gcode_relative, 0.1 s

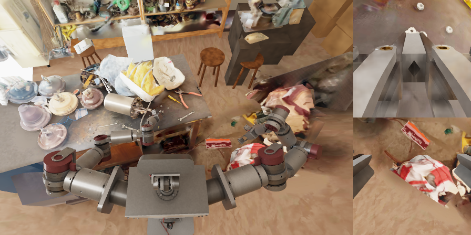R 310 -474 137, 29 -2 -96, 62 -76 21, 82. L 548 62 20, 68 -16 -72, 18 -91 37, 0. Camera -152 -17 1213, 48 -3 -87, -3 -100 2

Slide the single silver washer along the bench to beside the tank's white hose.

T2 G91 G1 X-3.0 Y0.1 Z-0.7
